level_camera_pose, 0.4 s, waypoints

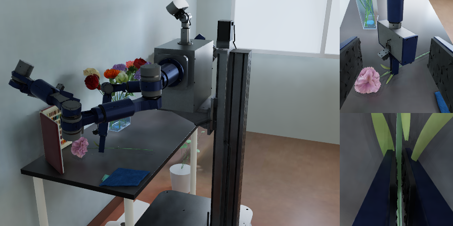R -338 806 1678, -13 96 -24, -11 23 97, 3. L -418 499 1516, 41 46 79, 89 -1 -45, 51. Base. Camera 844, 0 34 94, 100 0 0
R415701670487596476489523597003 L396625629541546579589499455051 B500500500

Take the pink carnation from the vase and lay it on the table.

R416703669487596476490523597001 L396625629541546579589499455052
